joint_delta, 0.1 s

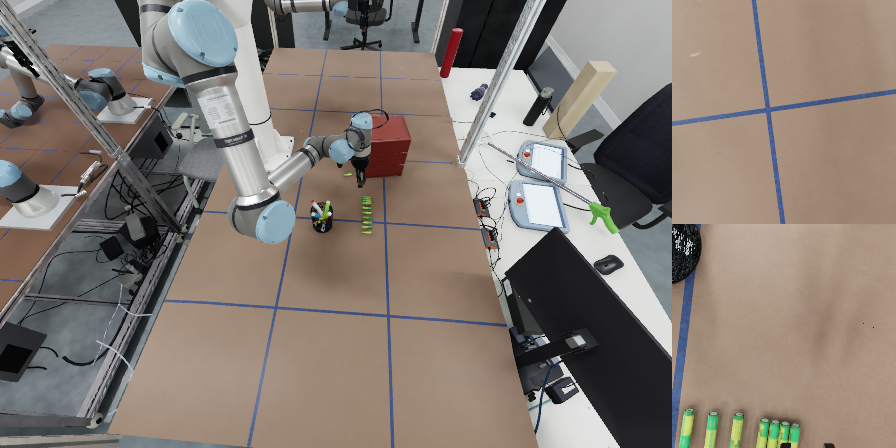R joints 40 -66 101 -87 114 -129, 477 -264 95, 5 0 -100, -14 99 -1, 26. L joints -87 -85 -109 -90 -133 -3, 479 746 289, 12 2 -99, -17 -99 -4, 88. Camera 431 -1133 1009, -4 58 -82, 100 6 0

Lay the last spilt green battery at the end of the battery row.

R407588439513430538499
